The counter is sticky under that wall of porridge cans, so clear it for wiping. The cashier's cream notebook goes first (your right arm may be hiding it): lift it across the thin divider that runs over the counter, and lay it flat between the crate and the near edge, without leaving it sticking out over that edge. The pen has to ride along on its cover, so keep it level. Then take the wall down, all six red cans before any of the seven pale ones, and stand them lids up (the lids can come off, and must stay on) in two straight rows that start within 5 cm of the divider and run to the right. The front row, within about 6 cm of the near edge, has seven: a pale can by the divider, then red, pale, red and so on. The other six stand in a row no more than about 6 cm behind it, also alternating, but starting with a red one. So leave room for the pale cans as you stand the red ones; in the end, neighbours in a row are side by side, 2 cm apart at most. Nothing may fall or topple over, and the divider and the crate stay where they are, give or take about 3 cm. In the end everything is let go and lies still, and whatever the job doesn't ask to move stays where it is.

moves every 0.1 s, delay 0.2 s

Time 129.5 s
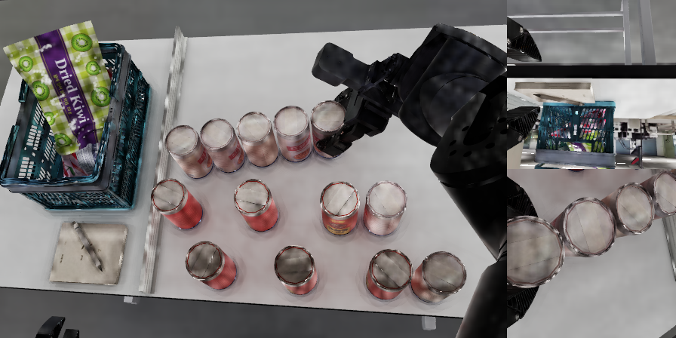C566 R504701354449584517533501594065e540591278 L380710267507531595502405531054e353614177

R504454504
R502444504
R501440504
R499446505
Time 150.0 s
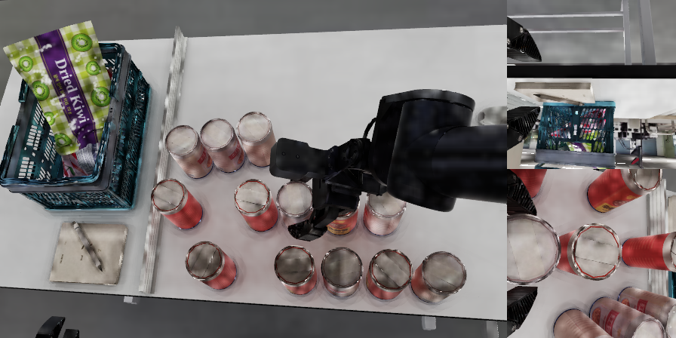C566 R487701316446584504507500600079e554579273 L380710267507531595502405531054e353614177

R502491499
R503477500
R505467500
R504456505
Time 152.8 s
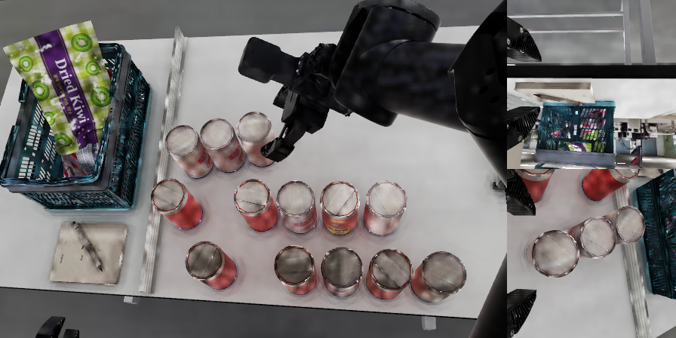C566 R479687348448585513525500597085e540577282 L380710267507531595502405531054e353614177

hold
R498499500
R498499500
hold
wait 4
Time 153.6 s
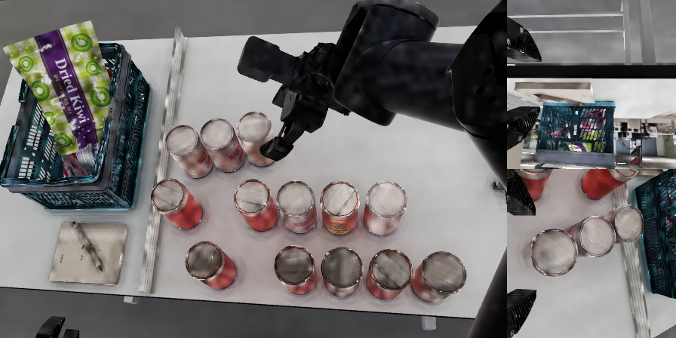C566 R479687349448584514525500597085e540577282 L380710267507531595502405531054e353614177

R497505501
R494509502
R488520503
R484528505
R483530503
R486527503
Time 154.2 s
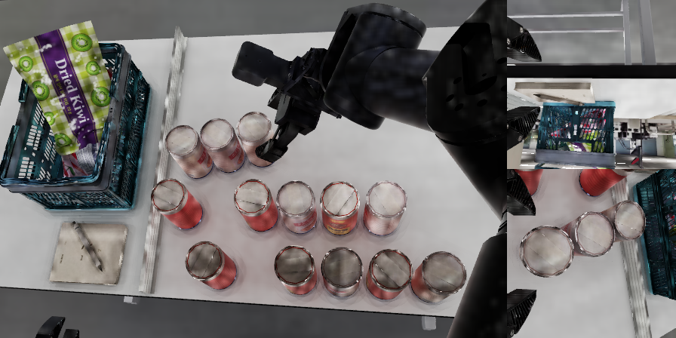C566 R475692350448584514525500597085e536581283 L380710267507531595502405531054e353614177

R491518503500500500496
R495511502
R500504502501500500463
R501501501501500500465
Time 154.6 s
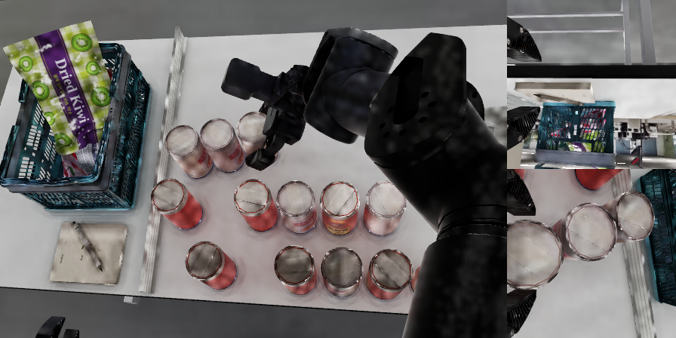C566 R469701351448584513524500597084e527589284 L380710267507531595502405531054e353614177

R502500501500500500473
R502500501500500500484
R502500501500500500484
R501500501500500500484
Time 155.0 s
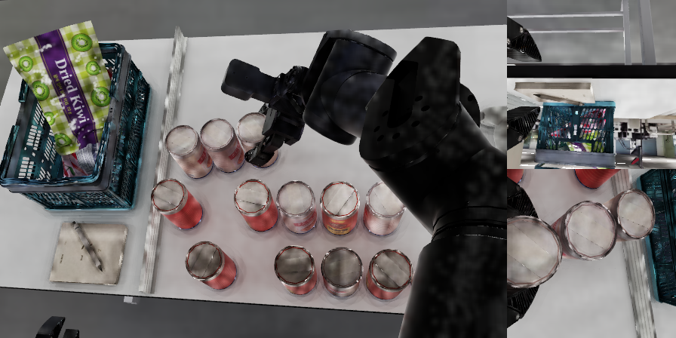C566 R469702351448584513524500597064e526590284 L380710267507531595502405531054e353614177

R502499501
R503497500
R504487500
R504478502
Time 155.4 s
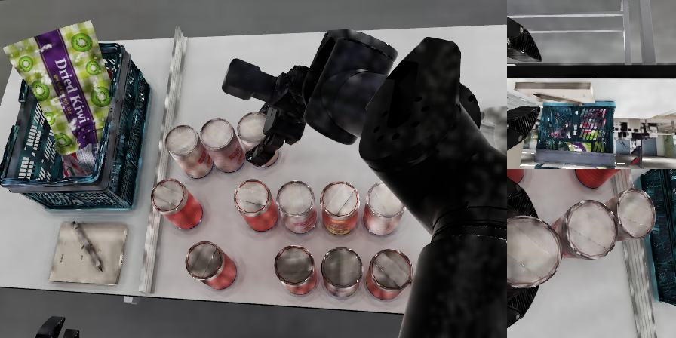C566 R469702351448584513524500597064e527590284 L380710267507531595502405531054e353614177

R503463505
R502454504
R501444504
R500439504
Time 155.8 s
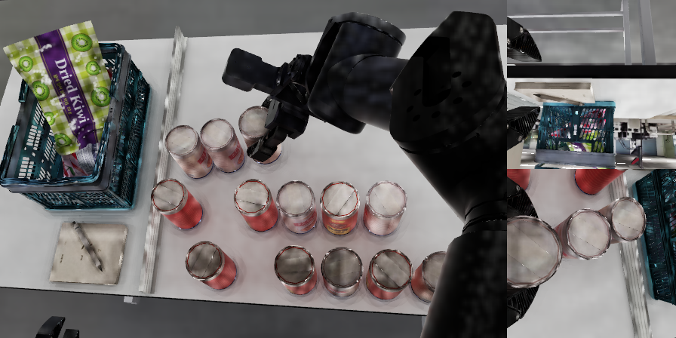C566 R472693350448585512524501597064e532582284 L380710267507531595502405531054e353614177

R498445504
R497453504
R497468502
R498478502
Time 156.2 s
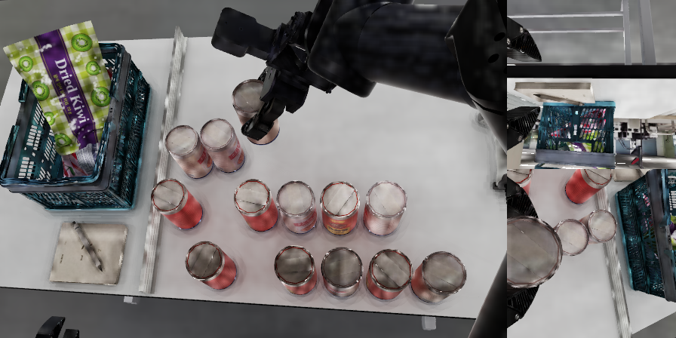C566 R473673351449585513525500597064e539568284 L380710267507531595502405531054e353614177

R498489501
R498493501
R498495502
R498496502
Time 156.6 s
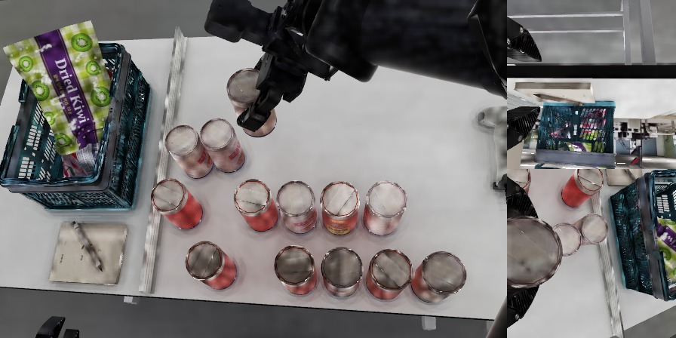C566 R472667351448585513524500597064e541564283 L380710267507531595502405531054e353614177

R498496502
R498496502
R499497502
R499498501
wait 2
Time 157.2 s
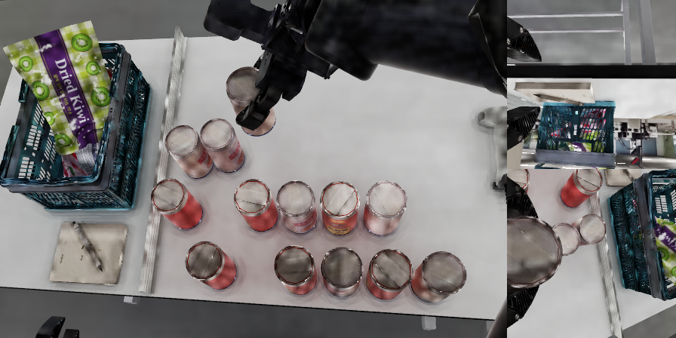C566 R472666351448584513524500597064e541563283 L380710267507531595502405531054e353614177

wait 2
R500500496
R499500492
R499500480500499500490
R499501471500498499490
R499503464500497499490
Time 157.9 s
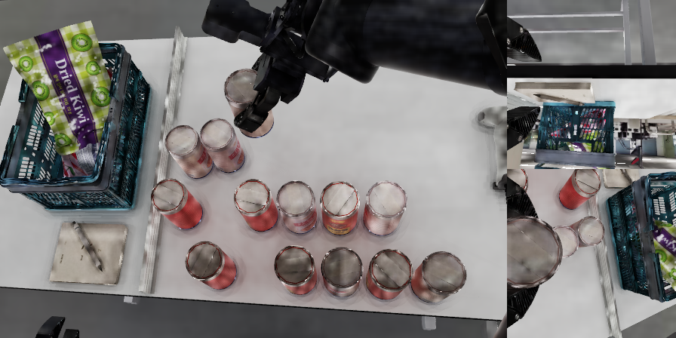C566 R471665349447584513524500597064e543563282 L380710267507531595502405531054e353614177

R497503462500496499490
R498503463499497500490
R498502463499497500490
R499502463500497499490
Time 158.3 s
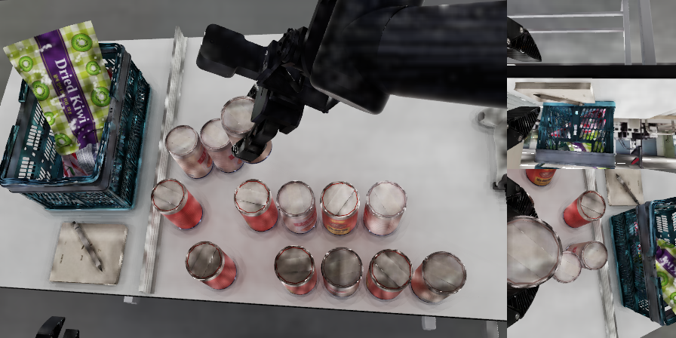C566 R470665336447584512521499598064e549560278 L380710267507531595502405531054e353614177

R498502461500496499490
R499502472
R500503472499498500490
R499502468500498499490
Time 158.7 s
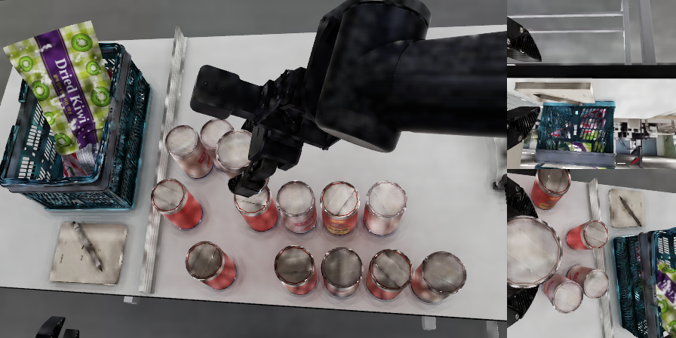C566 R469665322447584510517499599064e554558274 L380710267507531595502405531054e353614177

R498503460499497499490
R498502472499497500490
R500504473499497500490
R499505468500497499490
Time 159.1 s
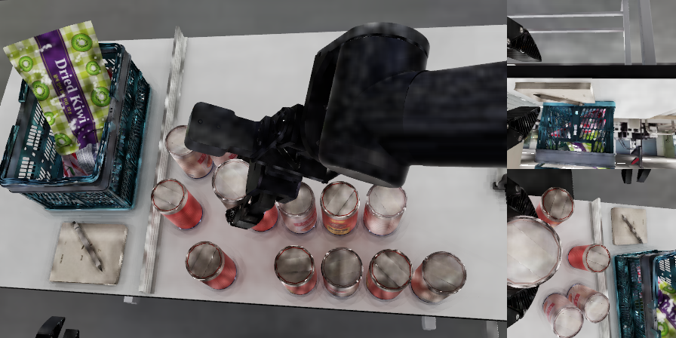C566 R468665310446584508514499599064e558558271 L380710267507531595502405531054e353614177

R498506461499497499490
R498513464499497500490
R499520467500497500490
R500517475
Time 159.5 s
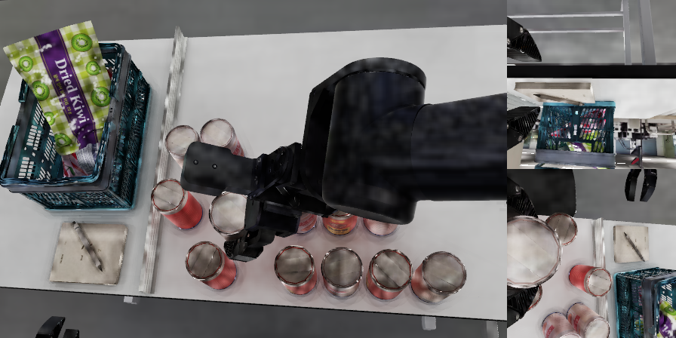C566 R467667299446584506510499599064e560559269 L380710267507531595502405531054e353614177

R500523482
R500532489
R502529487
R501530491
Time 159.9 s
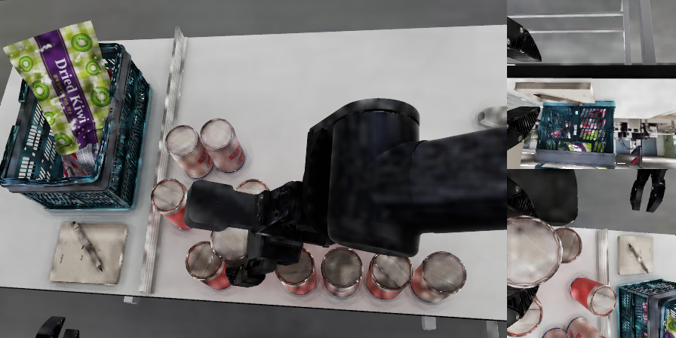C566 R466674292446584506508498600064e560563269 L380710267507531595502405531054e353614177

R500533497
R502534496
R502529495
R501525496
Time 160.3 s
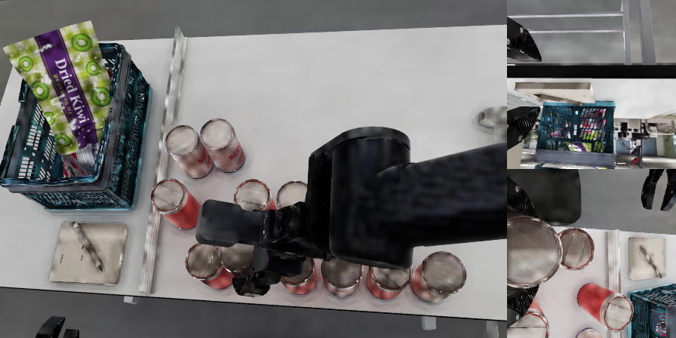C566 R466686290446584506508499600064e557570271 L380710267507531595502405531054e353614177

R501521496
R501518496
R501512496
R501510496
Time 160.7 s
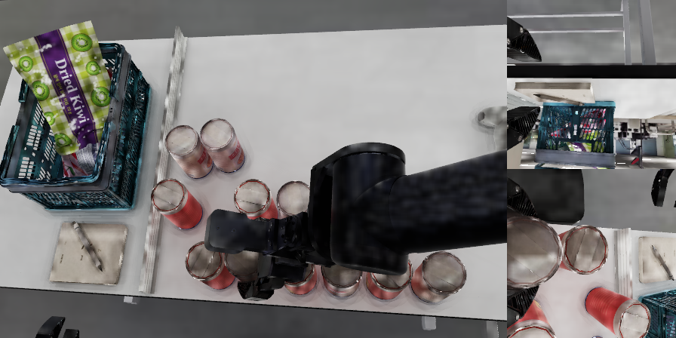C566 R467695290446584505509499600064e555576273 L380710267507531595502405531054e353614177

R500509497
R501510497
R501510497
R500509497
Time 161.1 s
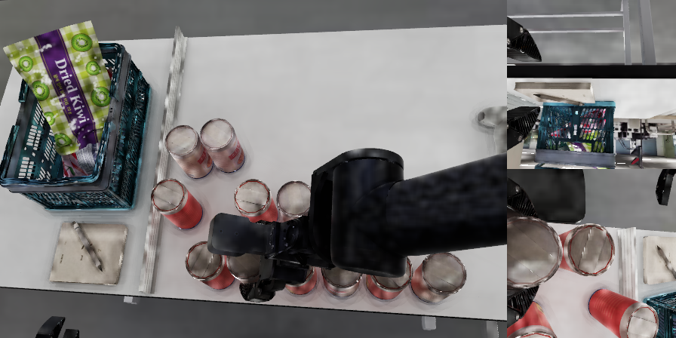C566 R467698290446584505509499600064e554578273 L380710267507531595502405531054e353614177

R500507496
R500506497
R500504497
R500503497
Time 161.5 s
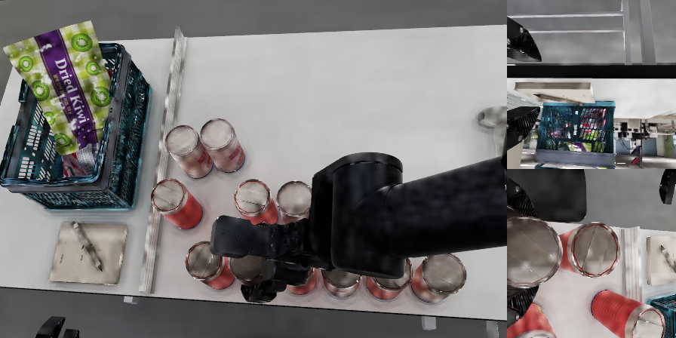C566 R467700290446584505509499600064e553580273 L380710267507531595502405531054e353614177

R500502497
R500502497
R500502497
R500502497
R500501498
hold
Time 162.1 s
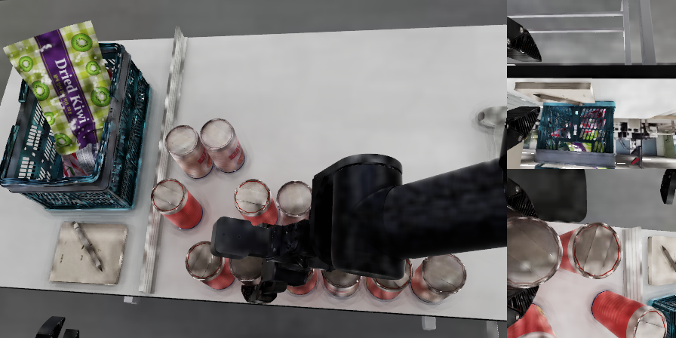C566 R467701289446584505508499600064e553580273 L380710267507531595502405531054e353614177

hold
hold
R500500499500499500516
R500500499500499500516
R500500500500500500514
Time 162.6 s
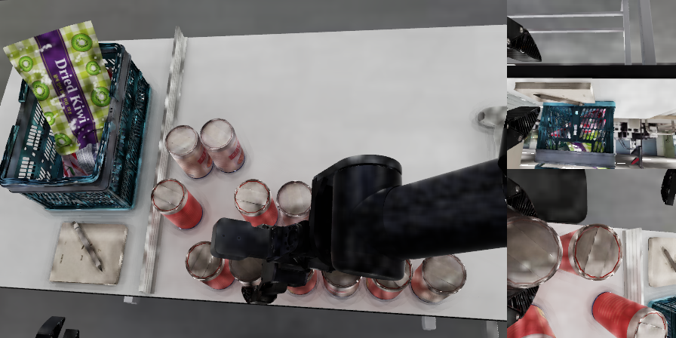C566 R467701289446584505508499600065e553580273 L380710267507531595502405531054e353614177

R501501500500500499506
hold
hold
hold
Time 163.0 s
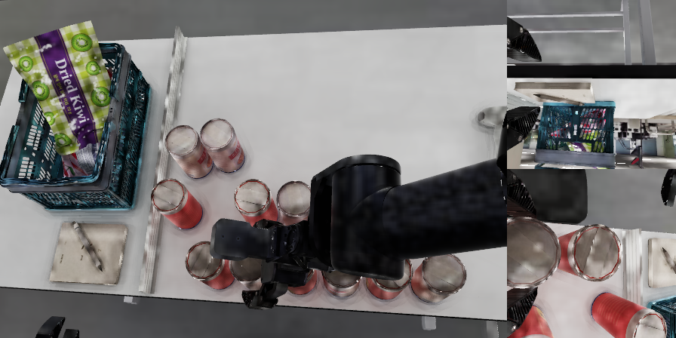C566 R467701289446584505507499600079e553580274 L380710267507531595502405531054e353614177

hold
R501495500
R502491500
R504479500
R506470499
R506458501
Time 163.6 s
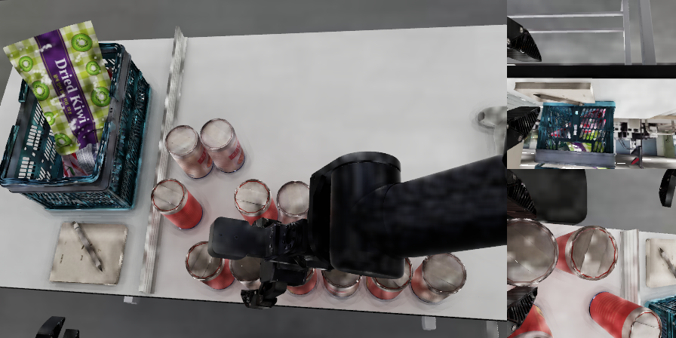C566 R467698289447584505507499600079e554578273 L380710267507531595502405531054e353614177

R507451503
R505457513500501501500
R502467522
R499483532501503500500
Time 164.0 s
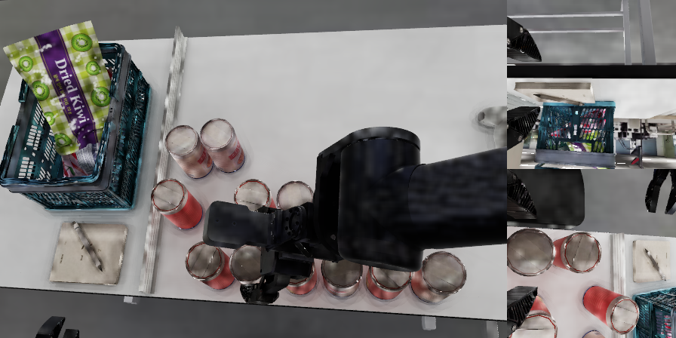C566 R469682289447584504508500600079e559568270 L380710267507531595502405531054e353614177

R497494538501504500500
R497500532
R496504531500502500500
R494508534500503500500
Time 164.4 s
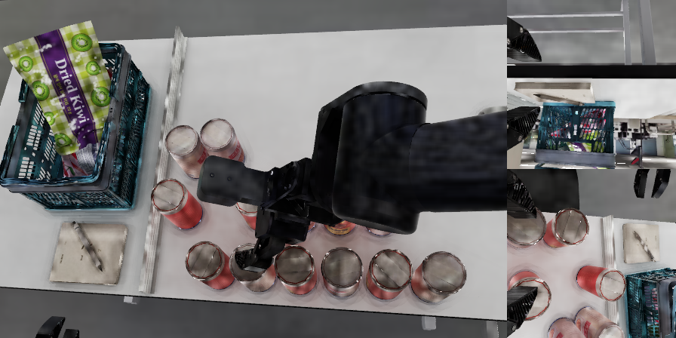C566 R469676301446584506511500599079e558564271 L380710267507531595502405531054e353614177

R494510536501503500500
R496506524
R496506524500502500500
R495508530499503500500
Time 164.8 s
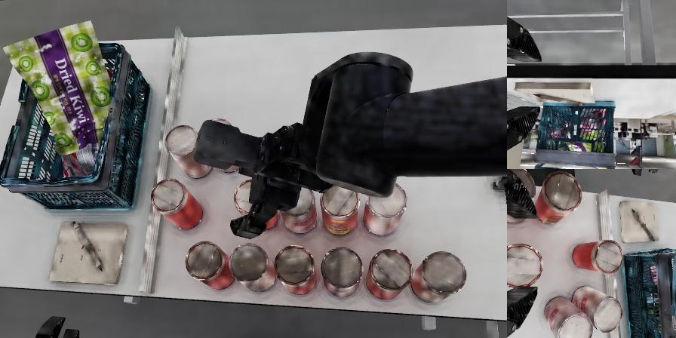C566 R467679314447584509515499599079e552566276 L380710267507531595502405531054e353614177

R494509537500504500500
R496507525
R496507525500502500506
R495508529500502500506
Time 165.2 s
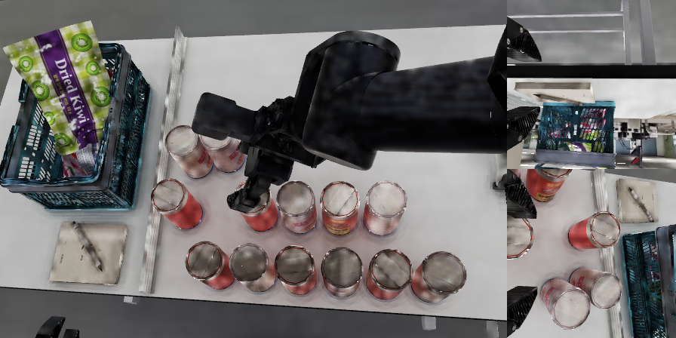C566 R465681325447584510518499598079e546569280 L380710267507531595502405531054e353614177

R494507532501503500505
R496506523
R497505518
R498505516499502500500
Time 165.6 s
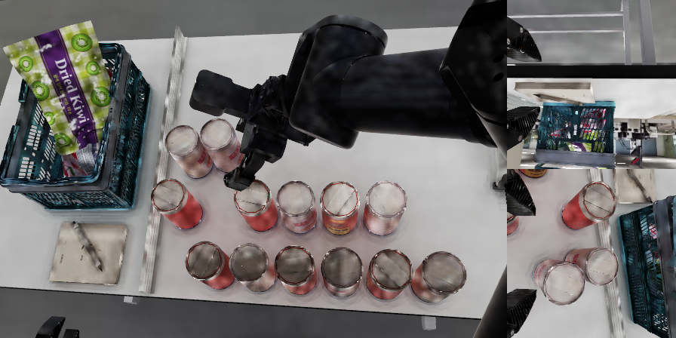C566 R463684336448585512521499598085e540572283 L380710267507531595502405531054e353614177

R498504514
R498503511
R498503509
R498502508
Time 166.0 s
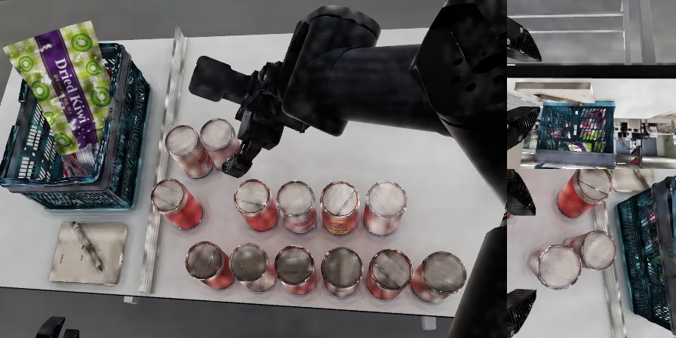C566 R462686342448585512523500597085e536575285 L380710267507531595502405531054e353614177

R498502507500501500500
R498502507
R498503507
R499502505
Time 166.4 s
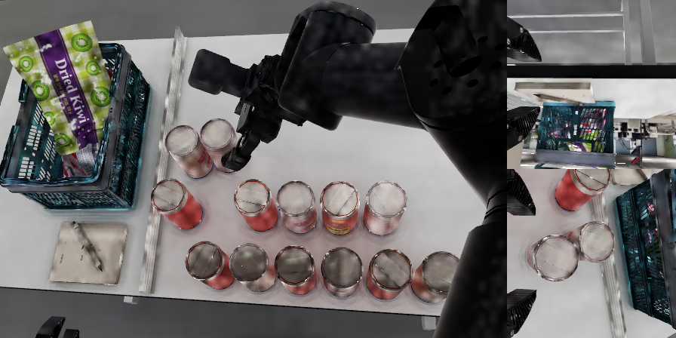C566 R461686345448585513524500597085e533576285 L380710267507531595502405531054e353614177

R499501502
hold
hold
hold
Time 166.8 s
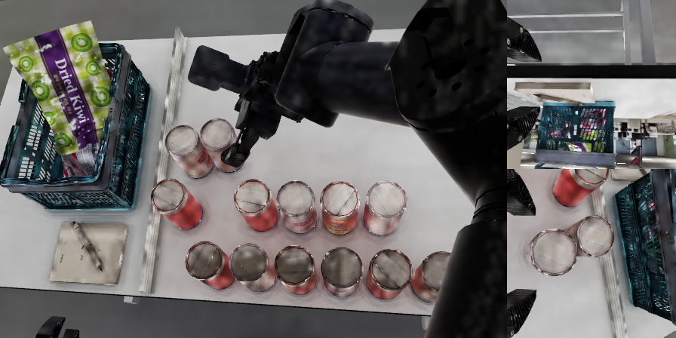C566 R461687347449585513524500597085e531578286 L380710267507531595502405531054e353614177

R497505500
R494510501
R488521502500500501500
R484529504
R485531503
R486527503
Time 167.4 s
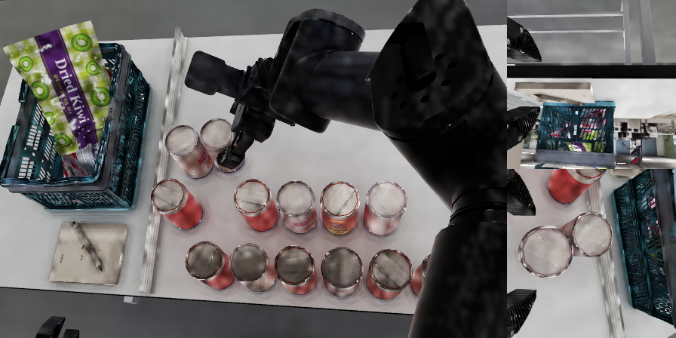C566 R457692348448584513524500597085e527582286 L380710267507531595502405531054e353614177

R492518503500501499496
R496511501
R499504502500501500463
R500501501500500500465
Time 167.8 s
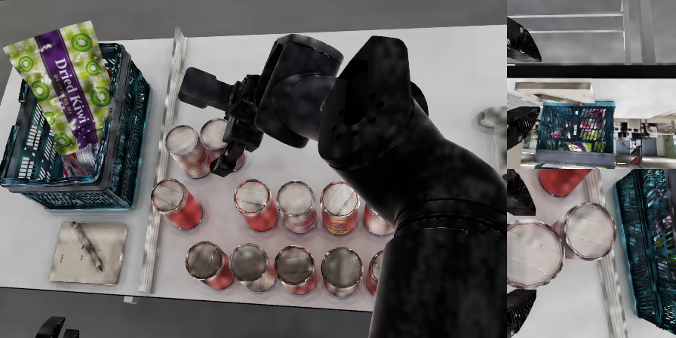C566 R452701349448584513524500597084e519590285 L380710267507531595502405531054e353614177

R500500500500500500473
R500500500500500500484
R500500500500500500484
R500500500500500500484
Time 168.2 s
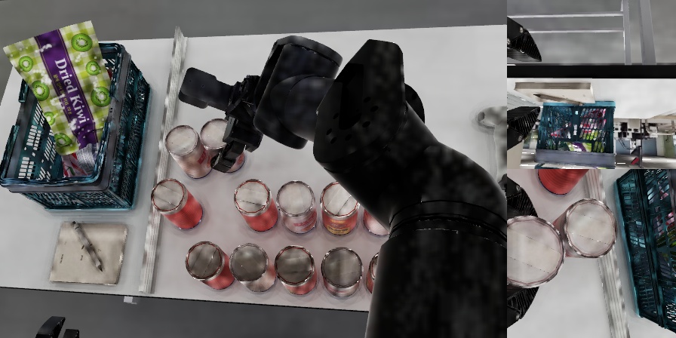C566 R452702349448584513525500597065e518591285 L380710267507531595502405531054e353614177

R501498500
R502496500
R504487501
R505478504e518487501
R505464505e524478502
R501452504
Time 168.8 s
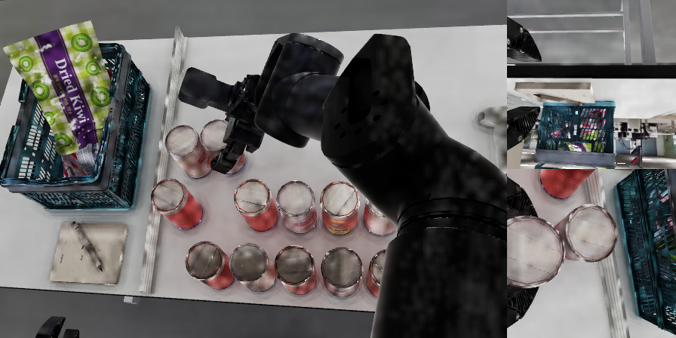C566 R453700348449585512524500597065e520588286 L380710267507531595502405531054e353614177

R499442505
R499439506
R498445505
R498453505
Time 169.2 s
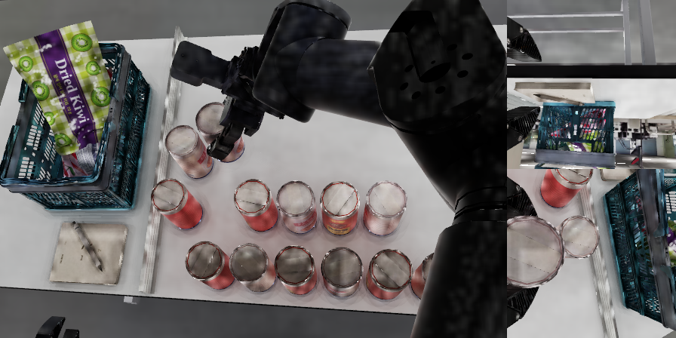C566 R455683348449585512525501597065e529578286 L380710267507531595502405531054e353614177

R499468503
R499478503
R499489502
R499494502
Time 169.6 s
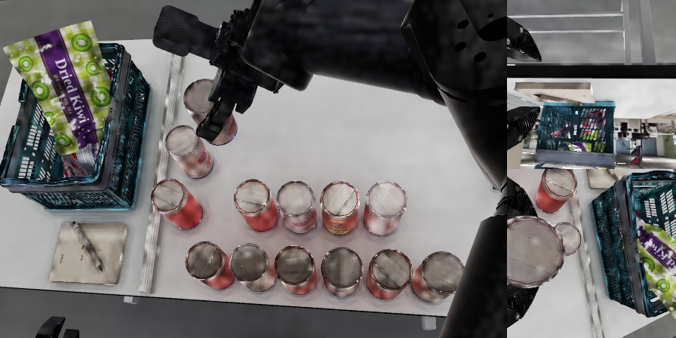C566 R455668349449585513525500597065e533568286 L380710267507531595502405531054e353614177

R499496502
R500496502
R500496502
R499496502
R499497502
R499498501
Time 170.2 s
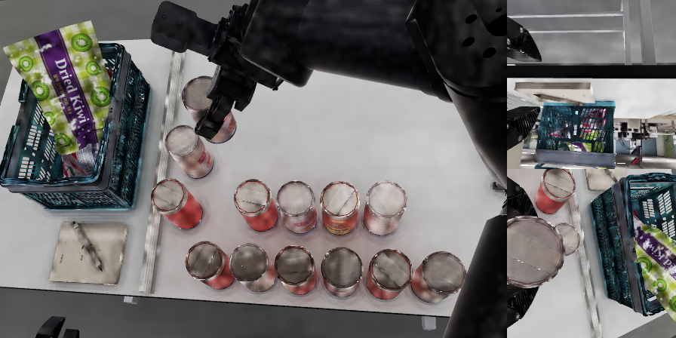C566 R455666349448585513525500597065e534567286 L380710267507531595502405531054e353614177

hold
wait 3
R500500496
R499500492501499500490
R497500482500496500490
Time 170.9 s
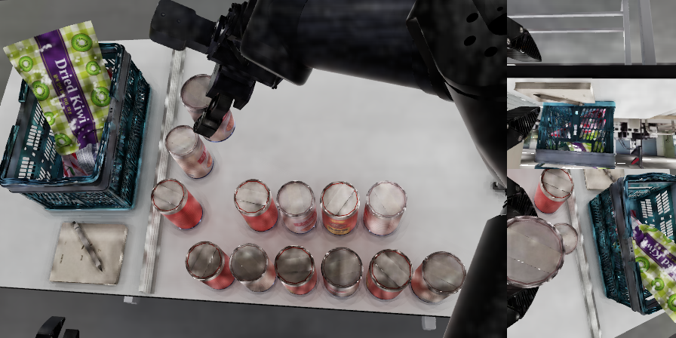C566 R455666349448584513525500597065e534567286 L380710267507531595502405531054e353614177

R496501474500495500490
R495502467500494500490
R494502463500494500490
R495501467500495500490
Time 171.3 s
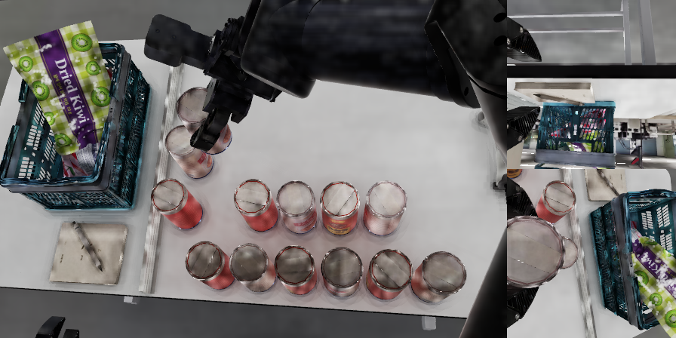C566 R453665341447584511520500598065e537565285 L380710267507531595502405531054e353614177

R496501467500494499490
R496502466500494499490
R496502474500496500490
R498506480500497500490
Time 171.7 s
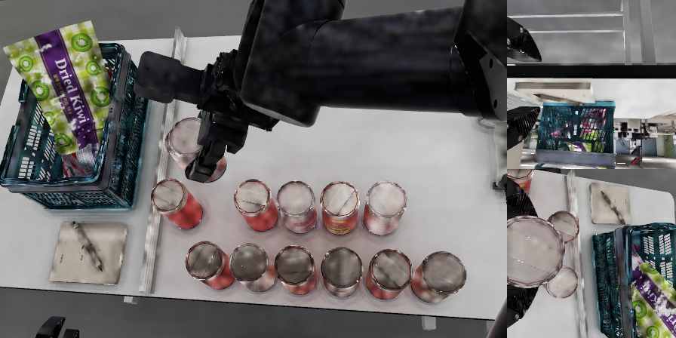C566 R451665328447584507513499599065e541564283 L380710267507531595502405531054e353614177

R499509482500497499490
R499517484
R500524491
R501534496
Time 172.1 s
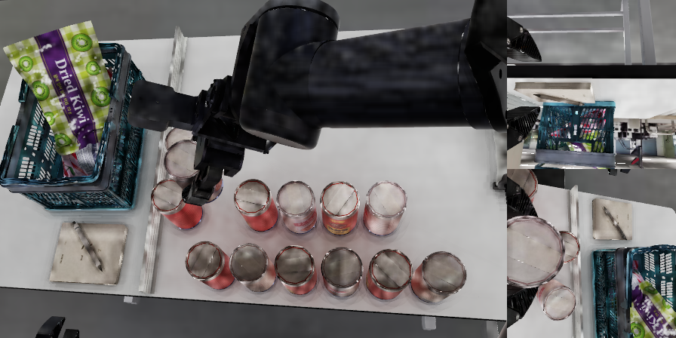C566 R450667320446584505508499600065e542565282 L380710267507531595502405531054e353614177

R500539497
R501529496
R501529496
R500532499
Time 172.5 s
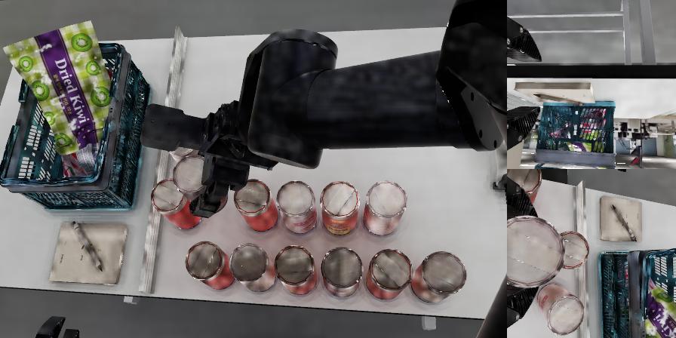C566 R450679319447584505508499600065e540571283 L380710267507531595502405531054e353614177

R502535497
R502530497
R500523498
R500520496
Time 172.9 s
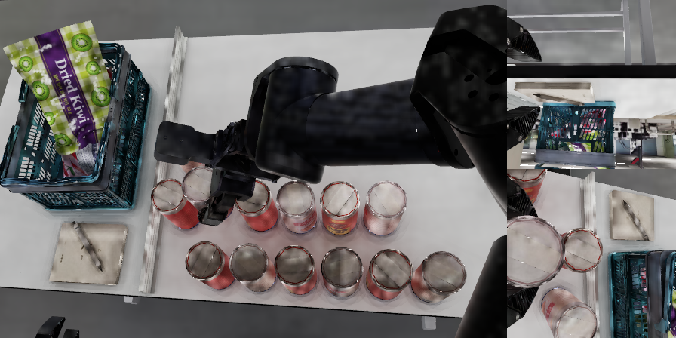C566 R450690319447584505508499600065e537578283 L380710267507531595502405531054e353614177

R500517496
R501512497
R500509497
R500509497
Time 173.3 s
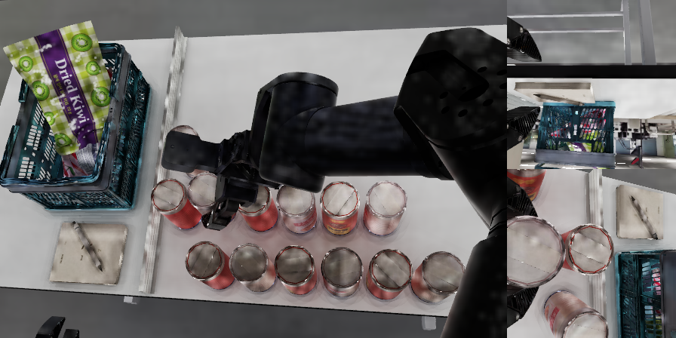C566 R450696319447584505508499600065e535583283 L380710267507531595502405531054e353614177

R500510497
R500511497
R500509497
R500507497
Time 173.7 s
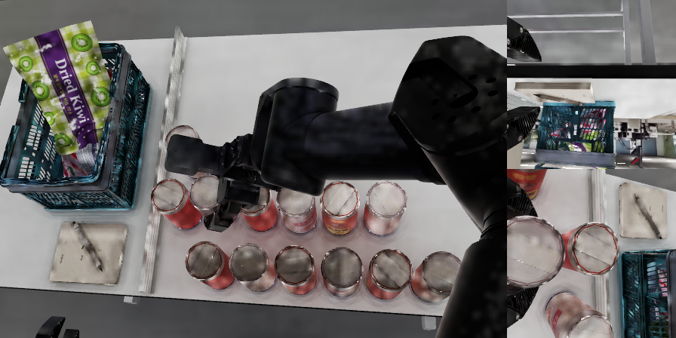C566 R450699320447584505508499600065e534584283 L380710267507531595502405531054e353614177

R500506497
R500505497
R500503497
R500502497
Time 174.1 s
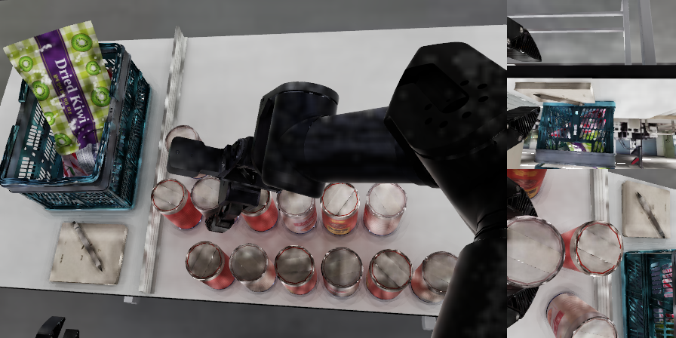C566 R450701319447584505508499600065e534586283 L380710267507531595502405531054e353614177

R499502497
R500502497
R500502498
hold
hold
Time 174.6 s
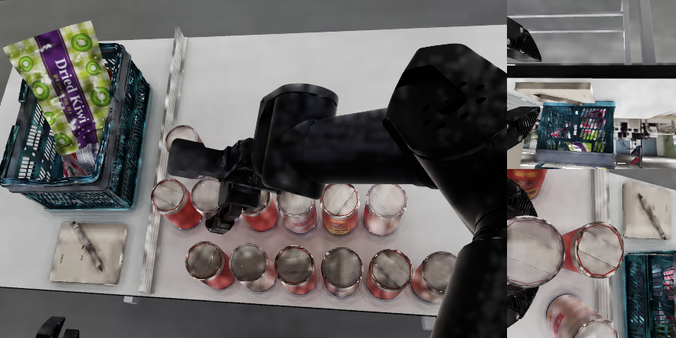C566 R450701319447585505508499600065e533586283 L380710267507531595502405531054e353614177

hold
hold
R500500500500499500516
R500500500500499500516
R500500500500500500514
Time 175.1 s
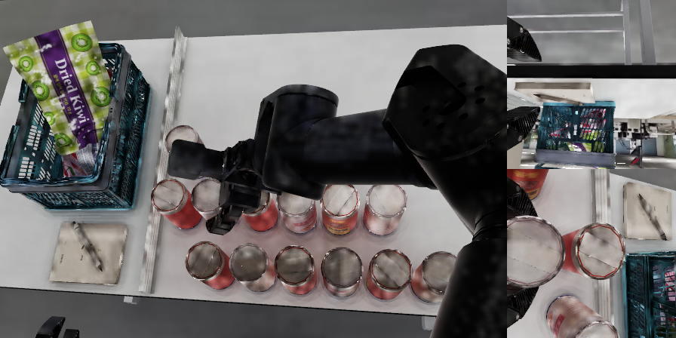C566 R450701319447584504508500600065e533586283 L380710267507531595502405531054e353614177

R501501500500500500506
hold
hold
hold
